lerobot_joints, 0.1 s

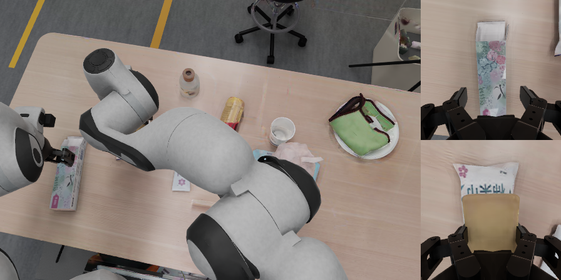R joints 37 49 15 -78 -14 125 -5, 494 294 82, 0 -1 -100, 25 -97 1, 61. L joints 37 -6 -4 -158 -1 152 -19, 326 465 120, 1 0 -100, 14 -99 0, 75. Camera 148 -2 1010, 34 6 -94, 18 -98 0
{"right_j1.pos": 37.1, "right_j2.pos": 49.1, "right_j3.pos": 14.6, "right_j4.pos": -78.2, "right_j5.pos": -13.8, "right_j6.pos": 125.3, "right_j7.pos": -4.7, "right_grip.pos": 71, "left_j1.pos": 37.1, "left_j2.pos": -6.4, "left_j3.pos": -3.5, "left_j4.pos": -158.1, "left_j5.pos": -1.1, "left_j6.pos": 151.8, "left_j7.pos": -19.0, "left_grip.pos": 88}

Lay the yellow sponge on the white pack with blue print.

{"right_j1.pos": 37.5, "right_j2.pos": 52.7, "right_j3.pos": 14.2, "right_j4.pos": -75.7, "right_j5.pos": -14.2, "right_j6.pos": 126.6, "right_j7.pos": -4.9, "right_grip.pos": 72, "left_j1.pos": 37.1, "left_j2.pos": -6.4, "left_j3.pos": -3.5, "left_j4.pos": -158.1, "left_j5.pos": -1.1, "left_j6.pos": 151.8, "left_j7.pos": -19.0, "left_grip.pos": 89}
